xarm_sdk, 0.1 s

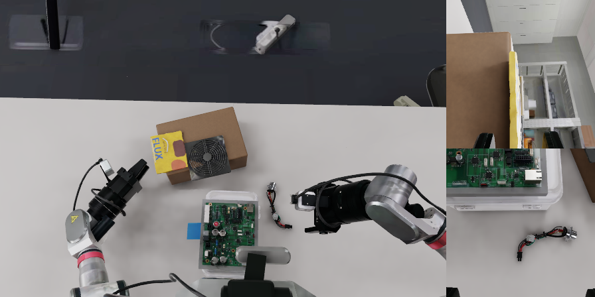R 284 -173 267, 5 50 -87, 100 -3 4, 88. L 437 303 119, 80 -60 -2, -1 -4 100, 33. Camera 59 33 1261, 36 2 -93, 4 -100 -1
right.set_servo_cartesian([283.7, -172.7, 266.5, 177.6, -30.0, 89.6])
right.set_gripper_position(850)
left.set_servo_cartesian([436.9, 303.2, 119.3, 90.9, -2.0, 53.4])
left.set_gripper_position(317)

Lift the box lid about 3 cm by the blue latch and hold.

left.set_servo_cartesian([437.2, 299.1, 117.4, 90.3, -0.6, 55.4])
left.set_gripper_position(307)
